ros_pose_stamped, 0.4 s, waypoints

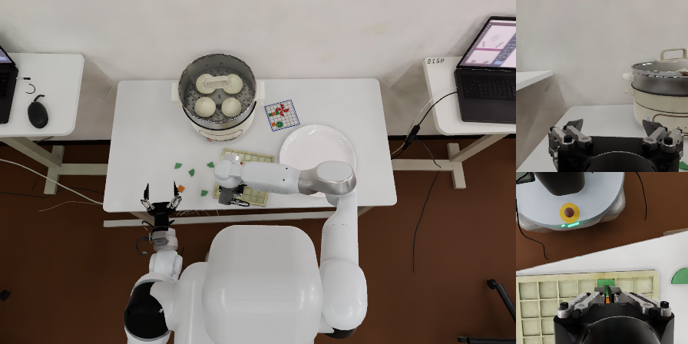R 385 76 16, 0 1 -100, 19 98 1, 8. L 380 319 194, 97 15 -18, 14 -99 -8, 90. Camera 49 -21 1396, 30 0 -95, 2 -100 1
right_pose: {position: {x: 0.3853, y: 0.0764, z: 0.0161}, orientation: {x: -0.095, y: -0.996, z: -0.003, w: 0.000}}
right_gripper: {position: 0.0081}
left_pose: {position: {x: 0.3798, y: 0.3190, z: 0.1935}, orientation: {x: -0.767, y: -0.025, z: -0.637, w: 0.076}}
left_gripper: {position: 0.0902}

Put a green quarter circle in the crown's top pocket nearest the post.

right_pose: {position: {x: 0.3904, y: 0.0387, z: 0.0775}, orientation: {x: -0.138, y: -0.990, z: 0.001, w: 0.000}}
right_gripper: {position: 0.0486}
left_pose: {position: {x: 0.4068, y: 0.3197, z: 0.1779}, orientation: {x: -0.815, y: 0.103, z: -0.570, w: -0.029}}
left_gripper: {position: 0.0777}
